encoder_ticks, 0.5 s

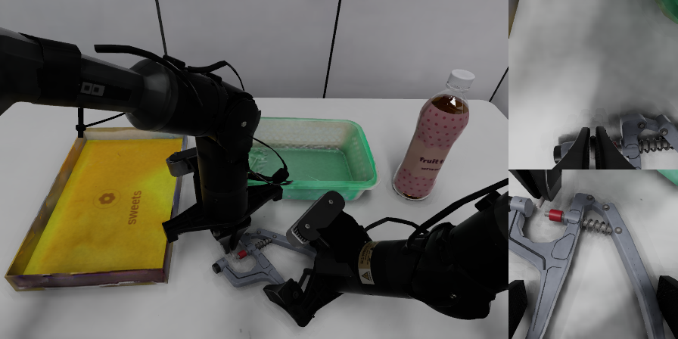R joints 36 111 -30 -19 -30 6, 274 -59 17, 44 54 -72, 77 -64 -1, 98. L joints -42 123 -85 1 57 -70, 307 38 28, -2 0 -100, 47 -88 -1, 3. Camera 15 2 445, 73 0 -68, 1 -100 1
2460,3308,1707,1827,1712,2118,98,1570,3443,1079,2063,2696,1246,3

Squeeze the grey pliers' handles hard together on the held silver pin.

2460,3308,1707,1827,1712,2118,99,1570,3449,1092,2071,2677,1245,0
